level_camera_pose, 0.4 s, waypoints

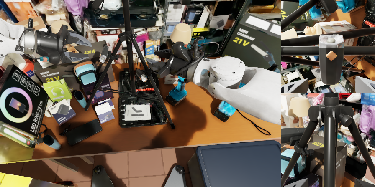R 45 408 434, -73 26 63, 65 0 76, 44. L -196 396 463, 78 52 36, -49 85 -16, 55. Camera 790, 0 82 57, 100 0 0
R511602359427526563565500576044 L451599366578552536451585484055

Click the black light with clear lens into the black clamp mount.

done
